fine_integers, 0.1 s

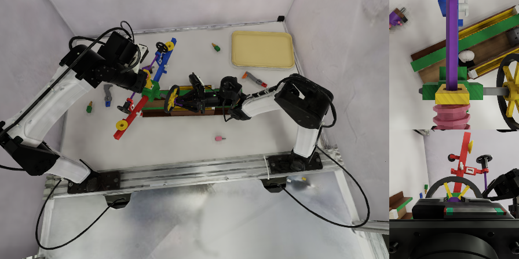R 232 34 186, 1 100 -1, 2 1 100, 21. L 275 151 269, 37 -26 -89, -48 -87 5, 18. Camera -145 5 885, 36 -2 -93, -9 -100 -2
23214,3383,18615,-311,-22310,-22033,2050,27459,15101,26939,28182,-7106,6425,1759

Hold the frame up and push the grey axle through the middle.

23617,4252,18811,-192,-22283,-22107,0,27409,15110,26727,28272,-7163,6321,0
